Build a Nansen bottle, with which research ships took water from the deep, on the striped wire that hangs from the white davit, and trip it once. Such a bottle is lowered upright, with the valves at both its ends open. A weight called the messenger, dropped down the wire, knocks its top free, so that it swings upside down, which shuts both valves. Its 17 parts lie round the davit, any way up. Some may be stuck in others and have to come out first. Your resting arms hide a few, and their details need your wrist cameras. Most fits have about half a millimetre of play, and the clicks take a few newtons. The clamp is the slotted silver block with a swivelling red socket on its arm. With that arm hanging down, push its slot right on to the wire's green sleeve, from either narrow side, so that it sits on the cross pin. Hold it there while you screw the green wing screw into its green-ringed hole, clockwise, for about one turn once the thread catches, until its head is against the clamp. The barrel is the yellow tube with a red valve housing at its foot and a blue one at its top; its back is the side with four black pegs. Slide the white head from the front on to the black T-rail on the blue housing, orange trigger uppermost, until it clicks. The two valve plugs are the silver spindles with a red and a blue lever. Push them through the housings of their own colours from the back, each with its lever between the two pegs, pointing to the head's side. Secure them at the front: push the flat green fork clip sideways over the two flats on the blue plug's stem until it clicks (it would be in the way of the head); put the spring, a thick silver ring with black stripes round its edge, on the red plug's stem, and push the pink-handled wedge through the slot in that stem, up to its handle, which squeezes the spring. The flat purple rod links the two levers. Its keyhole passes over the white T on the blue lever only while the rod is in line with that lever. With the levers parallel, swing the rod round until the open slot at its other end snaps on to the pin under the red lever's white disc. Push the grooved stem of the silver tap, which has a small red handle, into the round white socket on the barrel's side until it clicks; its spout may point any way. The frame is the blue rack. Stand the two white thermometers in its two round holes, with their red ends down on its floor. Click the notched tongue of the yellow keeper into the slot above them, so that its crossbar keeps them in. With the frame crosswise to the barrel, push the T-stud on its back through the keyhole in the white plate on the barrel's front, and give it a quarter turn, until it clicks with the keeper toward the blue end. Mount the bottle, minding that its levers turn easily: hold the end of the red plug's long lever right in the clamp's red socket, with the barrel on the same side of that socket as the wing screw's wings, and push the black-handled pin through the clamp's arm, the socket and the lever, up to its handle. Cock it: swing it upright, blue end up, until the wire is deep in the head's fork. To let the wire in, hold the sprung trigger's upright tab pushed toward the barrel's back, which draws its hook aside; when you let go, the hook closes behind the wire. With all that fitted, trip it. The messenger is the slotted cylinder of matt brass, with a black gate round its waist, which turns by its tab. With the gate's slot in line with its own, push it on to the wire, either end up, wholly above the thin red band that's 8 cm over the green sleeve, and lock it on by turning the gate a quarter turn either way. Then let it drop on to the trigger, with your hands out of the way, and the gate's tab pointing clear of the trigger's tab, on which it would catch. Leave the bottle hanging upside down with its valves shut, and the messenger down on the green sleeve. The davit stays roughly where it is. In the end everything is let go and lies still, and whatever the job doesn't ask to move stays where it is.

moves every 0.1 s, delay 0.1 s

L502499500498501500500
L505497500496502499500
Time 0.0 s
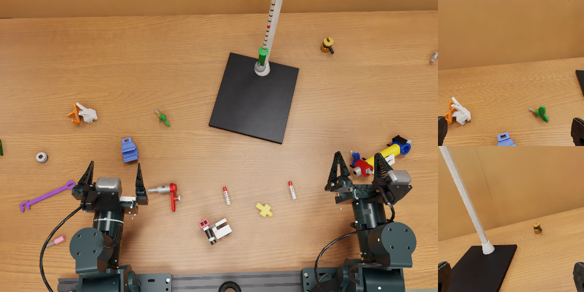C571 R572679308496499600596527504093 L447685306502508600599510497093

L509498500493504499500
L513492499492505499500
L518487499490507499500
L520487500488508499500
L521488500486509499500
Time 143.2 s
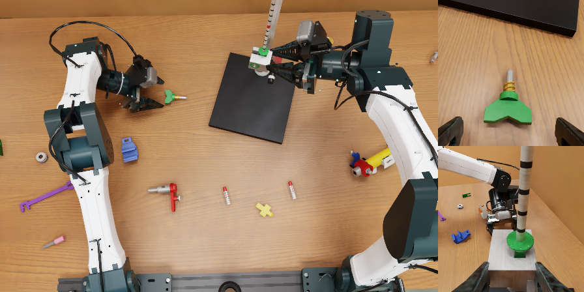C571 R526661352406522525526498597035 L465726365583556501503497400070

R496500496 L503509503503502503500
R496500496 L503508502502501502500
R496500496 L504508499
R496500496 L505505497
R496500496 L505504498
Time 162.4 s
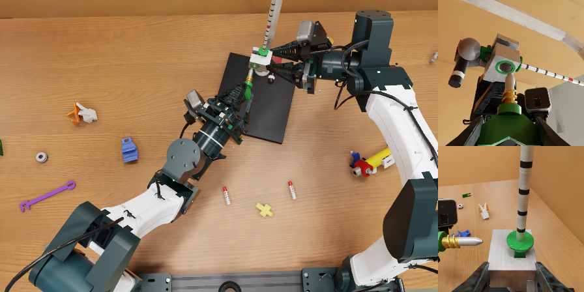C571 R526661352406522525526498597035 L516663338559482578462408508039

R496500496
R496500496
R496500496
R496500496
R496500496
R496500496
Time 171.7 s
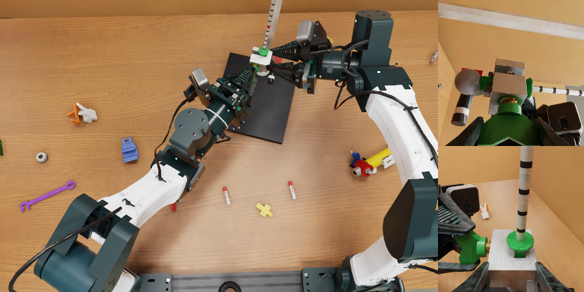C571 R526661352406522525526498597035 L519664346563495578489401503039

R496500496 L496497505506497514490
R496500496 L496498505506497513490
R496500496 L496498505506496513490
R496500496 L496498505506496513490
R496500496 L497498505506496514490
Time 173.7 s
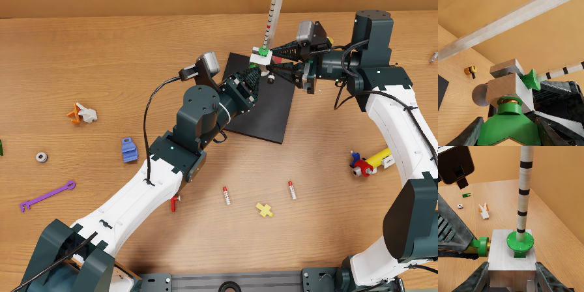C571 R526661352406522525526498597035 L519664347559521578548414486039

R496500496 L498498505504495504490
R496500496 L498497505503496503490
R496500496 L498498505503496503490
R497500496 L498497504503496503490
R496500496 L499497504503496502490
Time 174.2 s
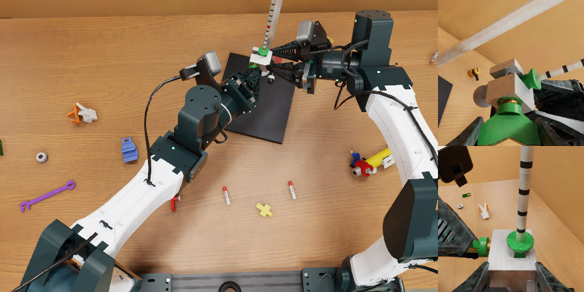C571 R526661352406522525526498597035 L519664347559521578550415485039

R496500496 L499497504502496502490
R496500496 L496502503500498501490
R496500496 L495507502498499500490
R496500496 L496507501
R496500496 L498502502501499507490
R496500496 L501497502505498514490
R496500496 L501498502507498519490
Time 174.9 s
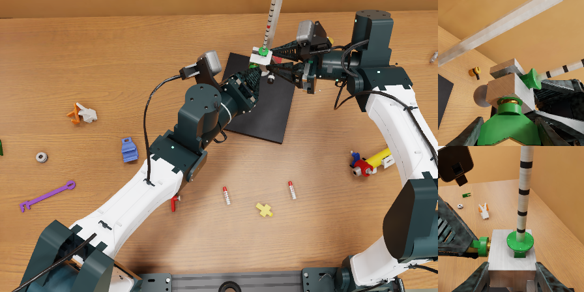C571 R526661352406522525526498597035 L519664347559524577553416486039

R496500496 L500499503509498522490
R496500496 L499501504509498524490
R497500496 L500504505509498525490
R497500496 L500503504510498526490
R496500496 L500503504510498526490
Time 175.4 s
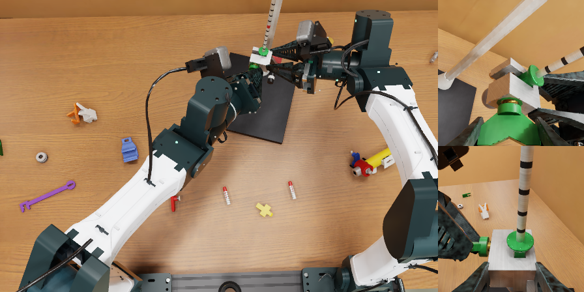C571 R526661352406522525526498597035 L518664347551533579573434481039

R496500496 L500502504510498526490
R497500496 L499502504510498526490
R497500496 L499502504510498526490
R496500496 L499501504510498525490
R496500496 L500501503510499525490
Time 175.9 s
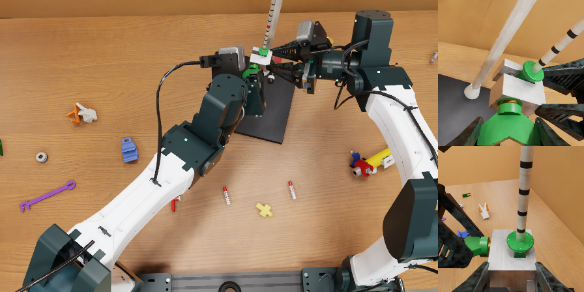C571 R526661352406522525526498597035 L518664347540540583588460477039

R496500496 L500501503509499525490
R497500496 L499500503509498526490
R497500496 L500499503509498525490
R496500496 L499499503509499525490
R496500496 L500499502509499525490
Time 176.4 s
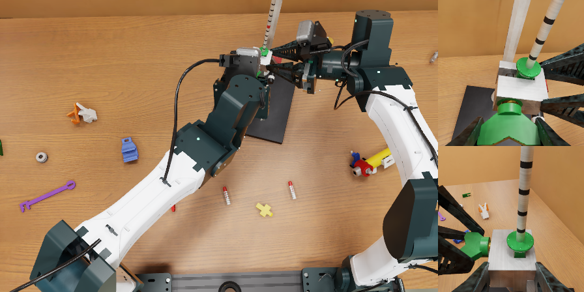C571 R526661352406522525526498597035 L518664347528543586596488475039

R497500496 L500499502507499519490
R496500496 L500499502505499512490
R496500496 L500499502503499507490
R497500496 L502499501503500504490
R497500496 L502499501502500503490
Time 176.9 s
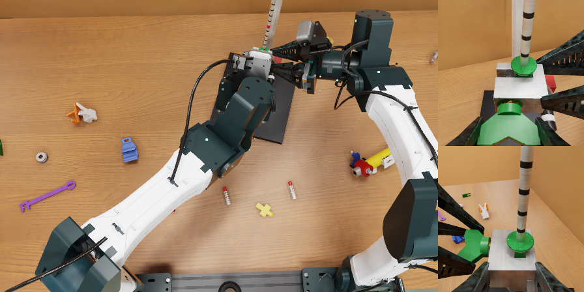C571 R526661352406522525526498597035 L518664347522543588597503474039

R496500496 L502499501502500503490
R496500496 L502499501
R497500496 L502499501
R496500496 L498501499500500501490
R496500496 L492504497498499499490
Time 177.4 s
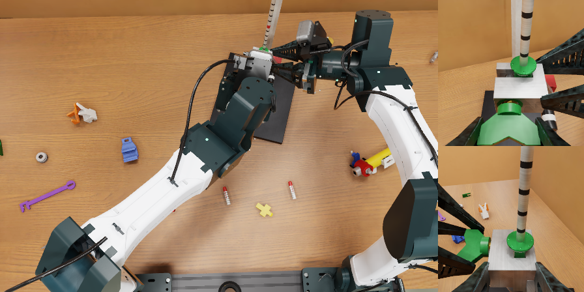C571 R526661352406522525526498597035 L518664347522543588596504474039

R497500496 L493503498499499499529
R496500496 L494502498499499500529
R496500496 L494502498500499500524
R496500496 L496502497
R497500496 L497500497500499497500
R497500496 L497498497501498494500
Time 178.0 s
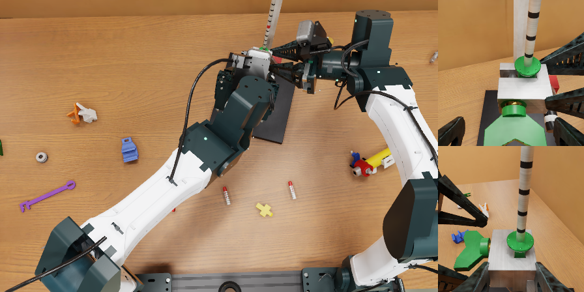C571 R526661352406522525526498597035 L517664348522543588597503474067

R496500496 L497498494501497487500
R496500496 L495501491499496483500
R496500496 L494502489498496479500
R497500496 L493501489498495477500
R496500496 L494503491498495476500
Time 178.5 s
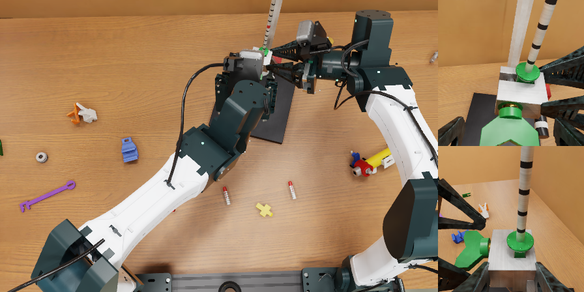C571 R526661352406522525526498597035 L518663347527536589596482478067

R496500496 L495505492498495476500
R497500496 L495507493497495476500
R497500496 L494507493497495476500
R496500496 L494506493497495476500
R496500496 L494506494497495476500
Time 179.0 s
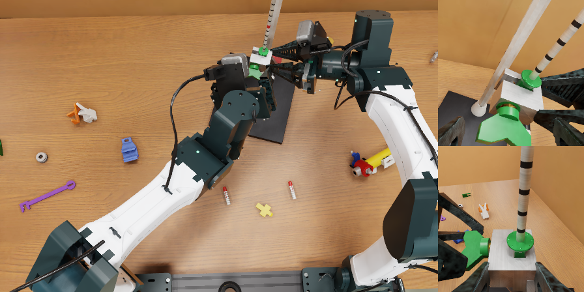C571 R526661352406522525526498597035 L518663347531526591587453484067

R496500496 L495509494497495476500
R497500496 L494512495496495477500
R496500496 L496514493495495477500
R496500496 L498513492496496477500
R497500496 L498513493496496477500
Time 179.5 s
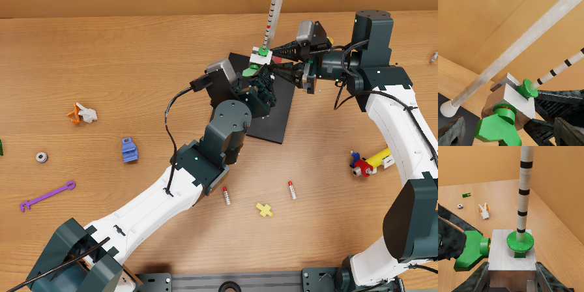C571 R526661352406522525526498597035 L518661347533514593567427488067

R497500496 L499516493495496478500
R496500496 L499518494495496478500
R496500496 L497519494495495478500
R496500496 L497519494494495478500
R496500496 L497519494494495478500
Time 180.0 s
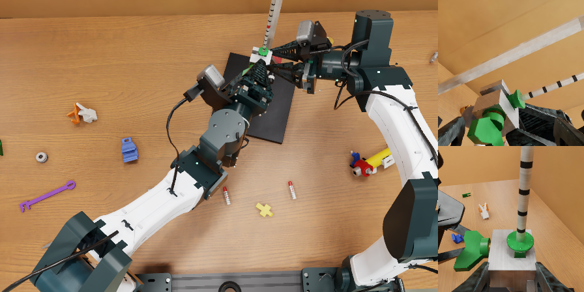C571 R526661352406522525526498597035 L518660347532504595540409490067

R496500496 L498518494495495478500
R496500496 L498518494494495478500
R496500496 L498516496493495478500
R497500496 L497511499493496477500
R497500496 L496513499493497482500
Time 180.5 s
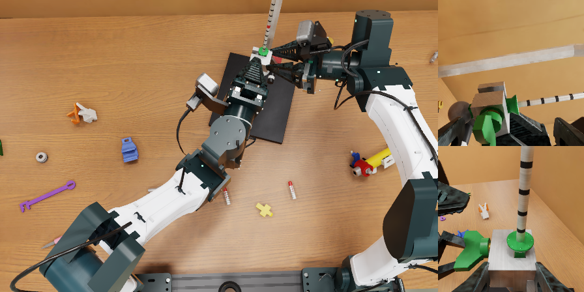C571 R526661352406522525526498597035 L518660348528497596510401494067

R496500496 L496514498494498486500
R496500496 L496512497496498492500
R497500496 L497511496497498496500
R497500496 L498511496497498499500
R496500496 L498511496
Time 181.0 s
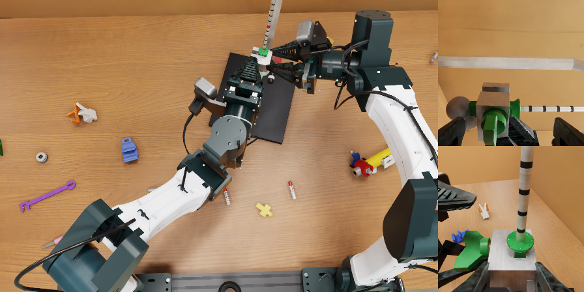C571 R526661352406522525526498597035 L518661348527497596498400498067

R496500496 L498511496
R497500496 L498511496
R496500496 L498511496
R496500496 L498511496
R496500496 L498511496
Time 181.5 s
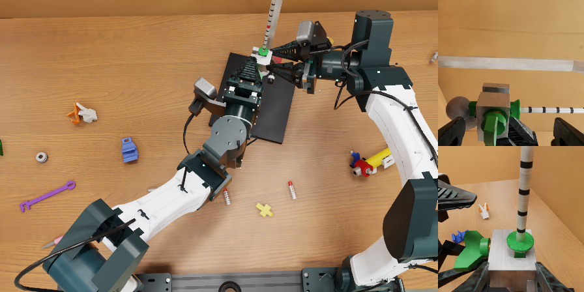C571 R526661352406522525526498597035 L518661348526497596497400498067

R497500496 L497511496
R496500496 L499510496
R496500496 L500507497
R496500496 L501505497
R497500496 L501505497
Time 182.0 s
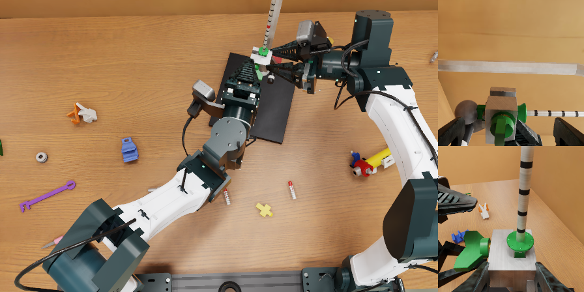C571 R526661352406522525526498597035 L517663348525498597498400499067

R496500496 L501505497
R496500496 L501505497
R496500496 L501503498
R497500496 L501501499
R496500496
R496500496
R496500496 L503499499501502500462
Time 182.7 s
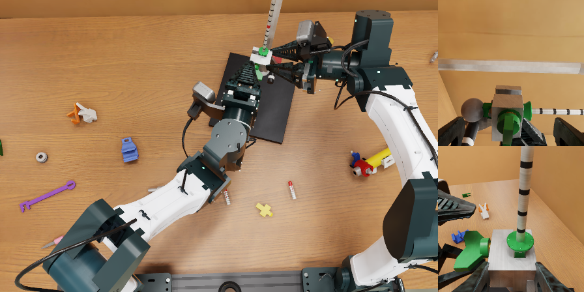C571 R526661352406522525526498597035 L517664348525499597498400500067

R497500496 L505499499501503500462
R496500496 L505500499500503500483
R496500496 L504500499
R497500496 L504500499
R497500496 L504500499
R496500496 L504499499
R496500496 L504500499
R497500496 L504499499
R497500496 L504499499
R496500496 L504500499
R496500496 L504499499
R497500496 L504499499
R497500496 L504499499
R496500496 L504499499
R496500496 L504499499
R497500496 L504500499
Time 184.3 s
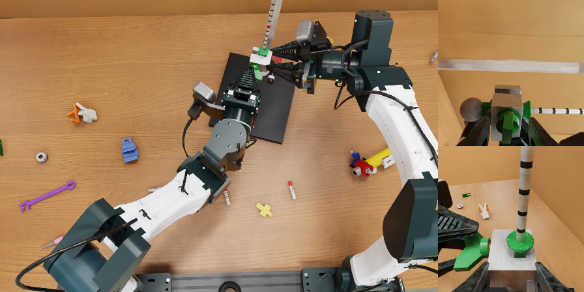C571 R526661352406522525526498597035 L517664348526499597498400499030

R497500496 L503499499
R496500496 L502499500
R496500496
R496500496
R496500496 L502500499
R497500496 L503500499500502501500
R496500496 L502500499
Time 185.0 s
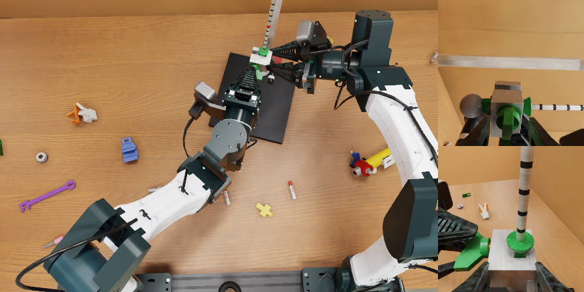C571 R526661352406522525526498597035 L518664347527499596498400499030

R496500496
R496500496
R497500496
R497500496
R496500496
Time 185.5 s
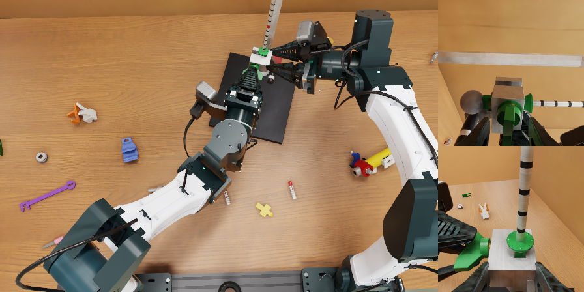C571 R526661352406522525526498597035 L519664347529499596498400500030

R497500496
R496500496
R496500496
R497500496
R496500496 L499499500501499500470
R496500496 L500499500501499500470
R496500496 L499499500500499500491
R496500496 L499500501500499500495
R497500496 L499500501500499500495
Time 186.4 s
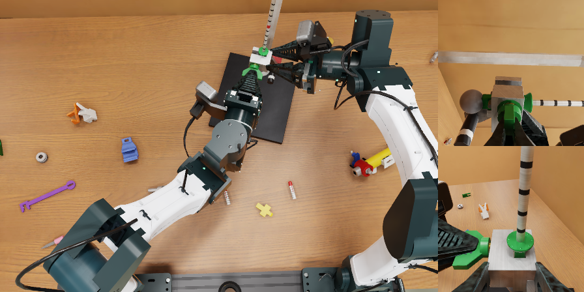C571 R526661352406522525526498597035 L519664347529499596498400499006

R496500496 L499500501500499500495
R496500496 L499499501
R497500496
R496500496
R496500496
R496500496
R496500496
R497500496
R497500496
R496500496 L499499500505499514495
R496500496 L500499501509499527495
R496500496 L500499501512499538495
R496500496 L500499502514498544495
R497500496 L501499503515498547495
R497500496 L502499505516499548495
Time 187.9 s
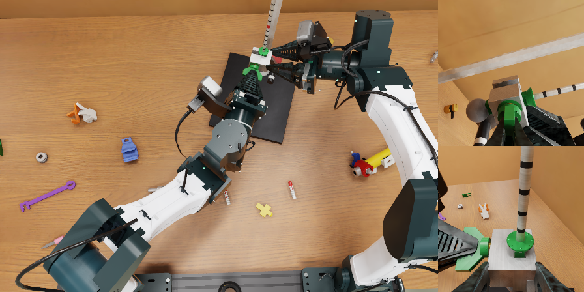C571 R526661352406522525526498597035 L518664347529499596538409488006

R496500496 L502498506516499548495
R496500496 L504498506516499549495
R497500496 L504498507516499549495
R496500496 L504498508516499549495
R496500496 L504497507516499549495
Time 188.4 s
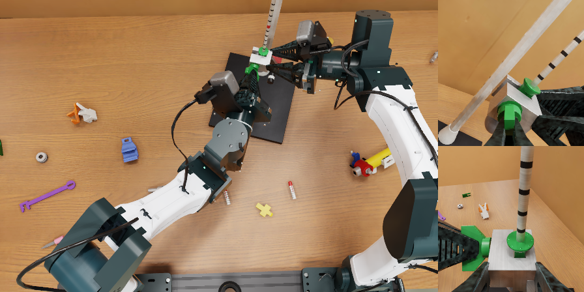C571 R526661352406522525526498597035 L518664348528500596583449475006

R496500496 L504497506516499549495
R496500496 L504497505516500549495
R497500496 L504497505517500551495
R497500496 L504497505517500551495
R496500496 L504497505517500551495
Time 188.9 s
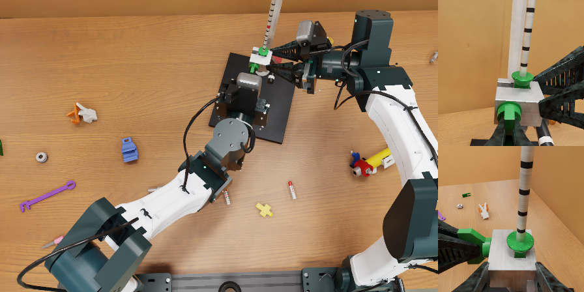C571 R526661352406522525526498597035 L518664348528500596596507473006

R497500496 L505497505517500551495
R497500496 L500500500500500500495
R497500496 L500500500500500500495
R496500496 L500500500499500497495
R497500496
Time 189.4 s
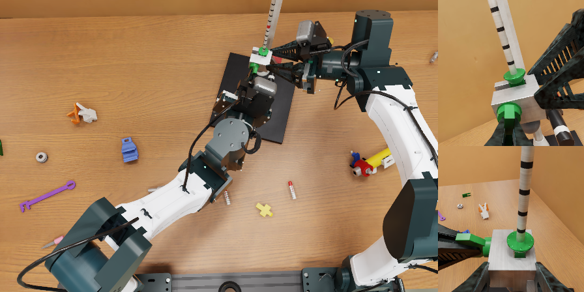C571 R526661352406522525526498597035 L518663348527500596592529474006

R497500496
R497500496
R497500496
R497500496
R497500496
R497500496
R497500496
R497500496
R497500496
R497500496
R497500496
R497500496
R496500496
R497500496 L500500500500500500524
R497500496 L499500501500500500524
R502499504501501500490 L499498501501500500516
R508498511502503499490 L499496501
R507499510501503499514 L499497501
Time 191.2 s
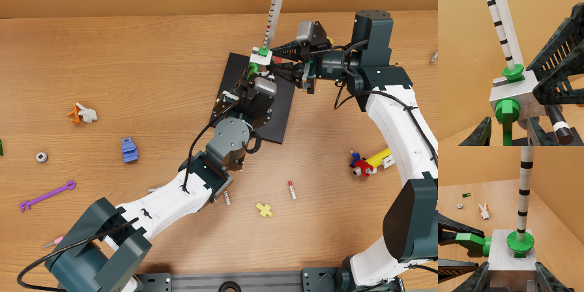C571 R526661352406522525525498597035 L518664348527502596592530474028

R506499508501502499509 L499497500
R505499507501503499507 L498497495
R504491503 L497497490
R504487502503501501500 L496497488
R503488501503501501500 L495493487
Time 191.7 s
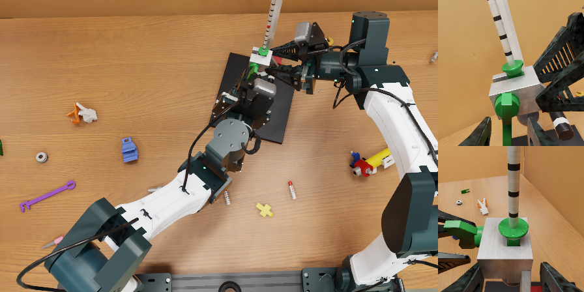C571 R526664353406524525526500597044 L517666347527503596591531473028

R503488500503501501500 L495491485503499498500
R503488500503501501500 L495492484502499498500
R503488500 L494496483501499499500
R503488499 L493498483499499499500
R503488499 L494493485498498499500
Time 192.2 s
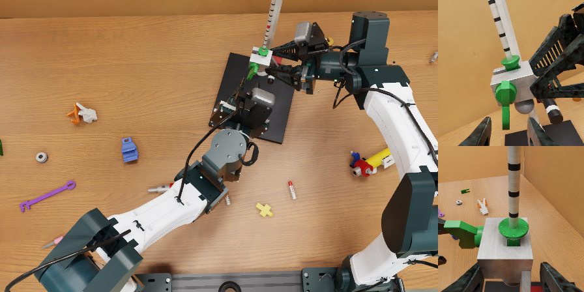C571 R526664353406524525526500597044 L516665342528503596591531473028

R502488498 L495486488498498497500
R502488498502500501500 L494482489497497498500
R502488498 L492480490495496498500
R502488498 L487479496494494499500
R502488498 L482478501493493498500
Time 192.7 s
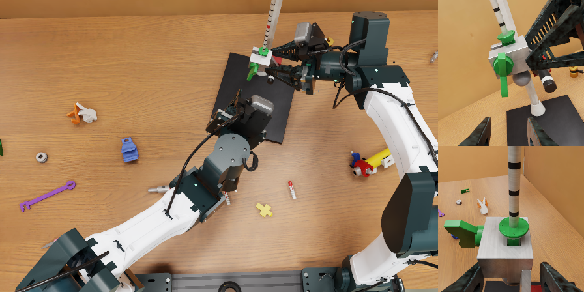C571 R526664353406524525526499597044 L514668337524519595589535470028

R502488498 L479485506491493499500
R502488497 L479491510490494499500
R502488497 L477500517490493499500
R501488497 L479507520489493499500
R501488497 L485509520491495498500
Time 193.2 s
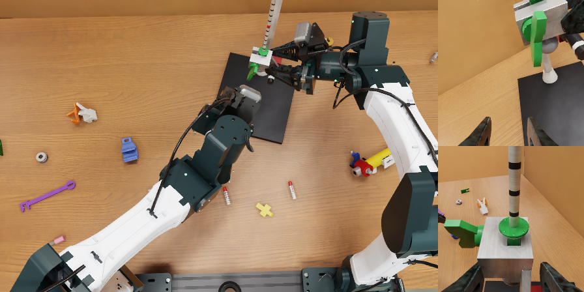C571 R526664353406524525526499597044 L503672339512540591588538471028

R501488497 L483514520489495498529
R501488497 L478516519487494499529
R501488497 L480511518489494497513
R501488497 L479510517489494496500
R501489497 L476512515487493496500
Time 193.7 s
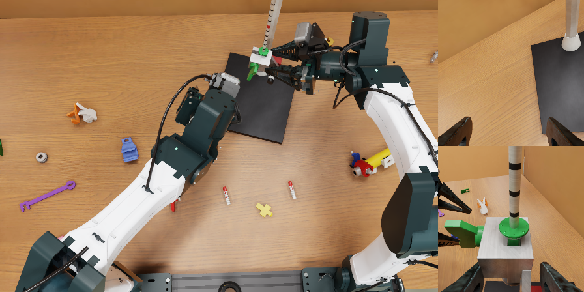C571 R526664353406524525526499597044 L493681344502559580589535471057

R501489497 L481509514490494496500
R501489497 L480509512490493495500
R501489497 L476511510487492495500
R501489497 L480507510491493495500
R502488495501499502500 L479508509491492494500
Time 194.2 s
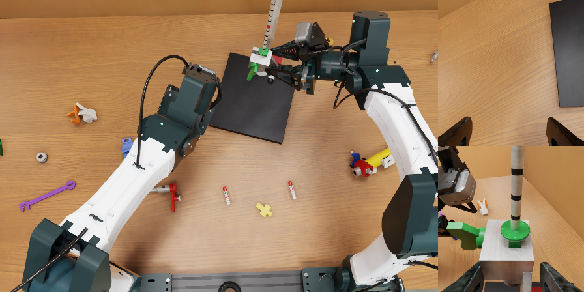C571 R526663353406524526526498597044 L480689345493575566592530475057

R503489494501498503500 L475510504487491494500
R502493496500498503500 L481507506491493495500
R505494495 L481506505491491494500
R508494496500499502500 L478508501488490493500
R513494496 L470509499486487492500
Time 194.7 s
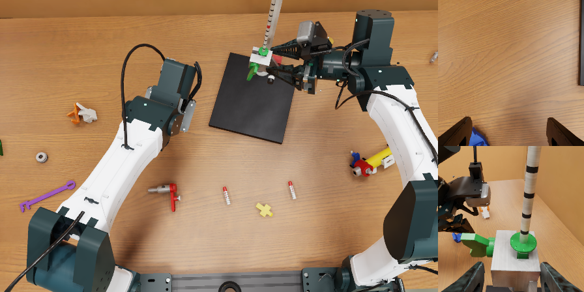C571 R526660351406522524525498597044 L469694342489588547595523480057

R517494496500500501500 L469509497486486492500
R518493496 L473507494486486491500
R516489497502500500500 L475506494486486491500
R505481494500500499500 L476506495486485490500
R495476491498500497500 L477506497487484490500
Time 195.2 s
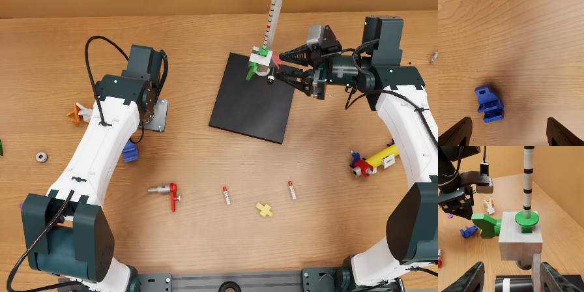C571 R531661348406525524526506596044 L455698334488597519599514494057

R486470485495502496500 L479508502487484491500
R479469480493503495500 L480509506487484491500
R482476485493503496500 L488508509492489493500
R483486483489505496500 L488511512493489493500
R482498479484507495500 L487513514492489493500
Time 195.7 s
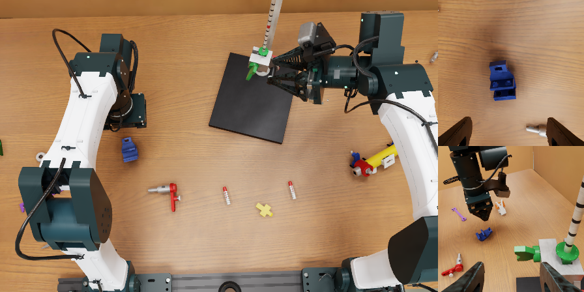C571 R525652340408532523528512595044 L447702332494600497599506510057

R483502479484506495500 L487514514493489494500
R484505477483507495500 L488518513494490495500
R486508479484509496500 L491517511495492496500
R485510479484509496500 L492517511496492496500
R489507485487508496500 L493515509497493497500
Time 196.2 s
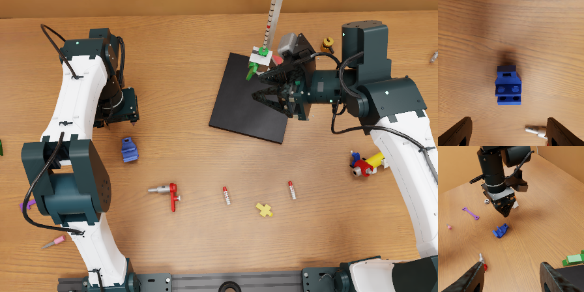C571 R517651329411541522535526590044 L442708335500599484598504520057

R492507490490507497500 L494513509499494497500
R495510491491507497500 L495512509500495497500
R495511491492506498500 L495511508500496498500
R496508493493505498500 L496511508501496498500
R496507495494504498500 L496511509501497498500
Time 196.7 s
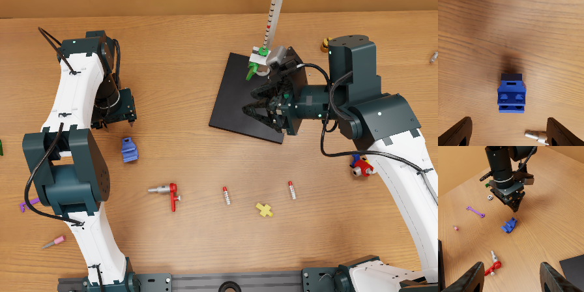C571 R514652324414545524541533585044 L440712335502598480597503524057

R497507497495503499500 L497509508501497498500
R498507496495503499500 L497510506501497498500
R498507495495503499500 L498510506501497499500
R497505495496503499500 L498510504
R497505497497502499500 L498510504
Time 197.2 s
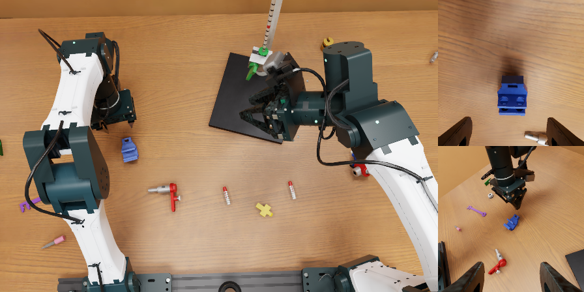C571 R513653322415547525544536582044 L440713335503598480597503525057

R498505500497502499500 L498510503
R499505501 L498510503
R499505501 L498510502
R499505501 L498510502
R499505501 L498510502
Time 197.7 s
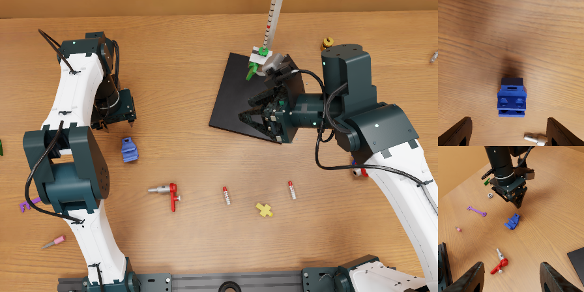C571 R513653322416547526545537581044 L440713335503598480597503526057

R499505500 L498510502
R499504500 L498510502
R499504500 L499508500
R499504501 L499508501
R499504501 L499507501
R499504501 L499507501
R499504500 L499507501
R499504500 L499507501
R499504501 L499507501
R499504501 L499507501
R499504500 L499507501
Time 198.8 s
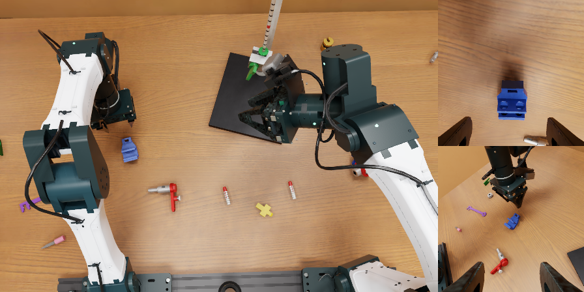C571 R513653322416547526545537581044 L440714336503598481596502526057

R499504500 L499506500
R499504500 L500504499
R499504501
R499504501
R499504501
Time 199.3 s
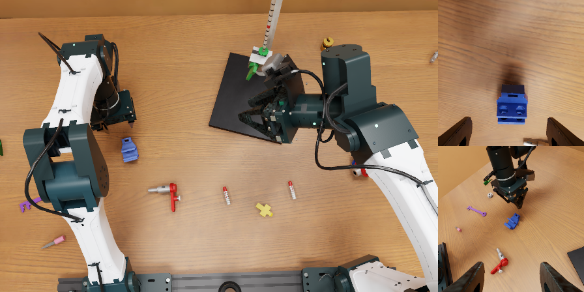C571 R513653322416547526545537581044 L439715335504598480596502527057

R499504501
R499504501
R499504501
R499504501 L500504501500501499500
R499503501 L501509501499502499500
R500502501 L501518499498502498500
R500502501 L502524498498502498500
R500502501 L502519497498502498500
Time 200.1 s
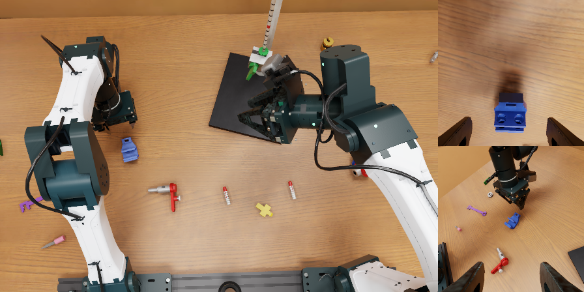C571 R513653321416548525545537581044 L440720336505598480596501528057

R500502501 L502516497498502499500
R500502501 L502513498
R500502501 L501513498
R500502501 L502511496
R500502501 L502510497
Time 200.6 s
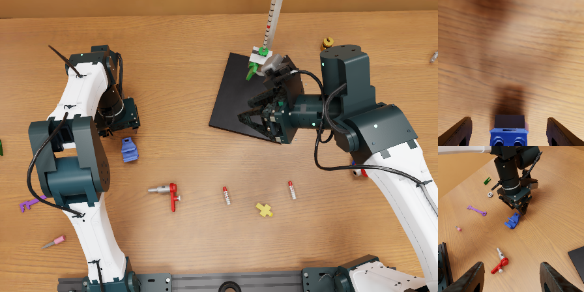C571 R513653321416548525545537581044 L440726335506598479596501528057

R500502501 L502509497
R500502501 L502508498
R500502501 L502508498
L502507498
L502505498
